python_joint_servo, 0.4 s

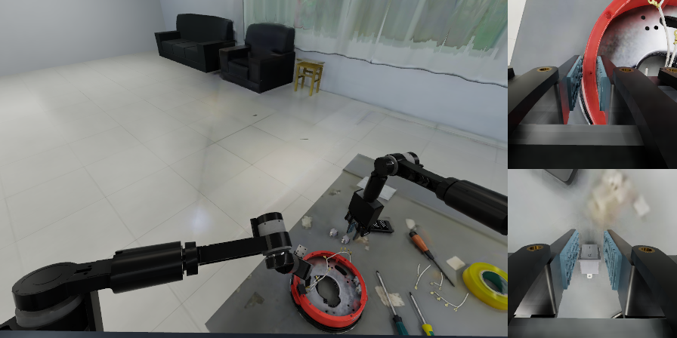R joints -18 68 -33 84 72 78, 617 -395 42, 1 -4 -100, -91 -41 0, 24. L joints 28 110 -50 139 -57 132, 470 -159 76, 42 -31 -85, -55 -84 3, 15. Torso joints 162. Base. Camera 103 -1 793, 77 0 -64, 1 -100 1
right.servo_j([-0.306, 1.183, -0.576, 1.468, 1.264, 1.355])
right.gripper.move(0.024)
left.servo_j([0.494, 1.926, -0.875, 2.420, -0.990, 2.302])
left.gripper.move(0.015)
torso.move(0.162)
base.move(0.000, 0.000, 0.000)

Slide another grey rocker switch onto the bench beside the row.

right.servo_j([-0.280, 0.828, -1.138, 1.433, 1.312, 1.692])
left.gripper.move(0.008)
base.move(0.000, 0.000, 0.002)
